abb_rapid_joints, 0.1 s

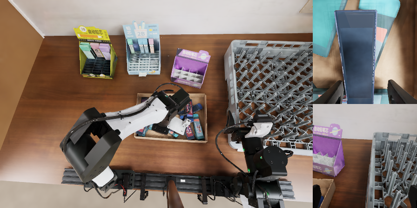R joints 0 2 3 -9 -2 -2, 239 -241 174, 99 4 -14, 5 -100 2, 93. L joints -46 105 65 -52 -4 61, 227 45 37, 3 8 -100, -96 27 0, 44. Camera 40 10 750, 37 9 -93, 5 -100 -7
T_ROB_R: MoveAbsJ [0.3,1.9,2.8,-9.4,-2.2,-2.2], vmax, fine, tool0;
T_ROB_R: g_MoveTo 93.0;
T_ROB_L: MoveAbsJ [-45.5,104.8,64.6,-51.9,-4.4,61.5], vmax, fine, tool0;
T_ROB_L: g_MoveTo 44.0;

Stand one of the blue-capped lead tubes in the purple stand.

T_ROB_L: MoveAbsJ [-44.9,106.9,65.2,-52.1,-4.1,61.6], vmax, fine, tool0;
T_ROB_L: g_MoveTo 42.9;
